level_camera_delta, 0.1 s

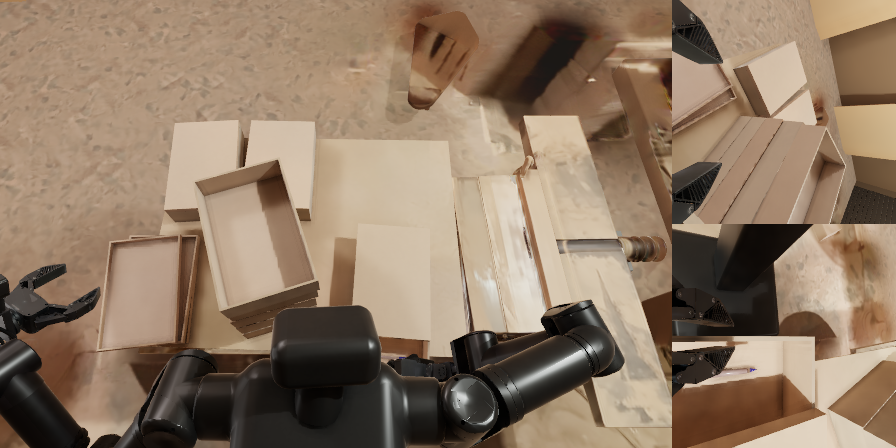R 138 1288 90, -57 82 5, 9 0 100, 24. L -576 914 277, 43 57 70, 86 -2 -51, 103. Camera 1341, -1 91 41, 100 1 0

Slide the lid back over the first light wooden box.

R495480502500500500501
